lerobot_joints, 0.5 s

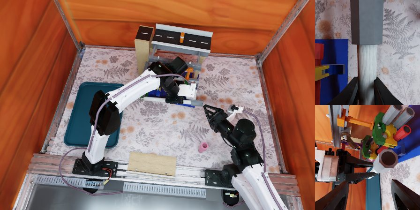R joints 18 29 18 0 -20 70, 245 -173 213, 78 60 -19, 2 -32 -95, 50. L joints -44 118 112 -63 20 50, 305 -70 167, -1 -48 -88, -99 12 -5, 19. Camera -135 19 940, 47 2 -88, 8 -100 2
{"right_j1.pos": 18.4, "right_j2.pos": 29.1, "right_j3.pos": 17.9, "right_j4.pos": 0.2, "right_j5.pos": -20.3, "right_j6.pos": 69.9, "right_grip.pos": 56, "left_j1.pos": -44.3, "left_j2.pos": 118.1, "left_j3.pos": 112.1, "left_j4.pos": -63.1, "left_j5.pos": 20.5, "left_j6.pos": 49.5, "left_grip.pos": 21}

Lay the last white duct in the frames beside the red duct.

{"right_j1.pos": 18.6, "right_j2.pos": 29.3, "right_j3.pos": 18.0, "right_j4.pos": -0.3, "right_j5.pos": -19.0, "right_j6.pos": 71.7, "right_grip.pos": 57, "left_j1.pos": -44.4, "left_j2.pos": 117.9, "left_j3.pos": 113.6, "left_j4.pos": -63.0, "left_j5.pos": 23.7, "left_j6.pos": 47.6, "left_grip.pos": 0}
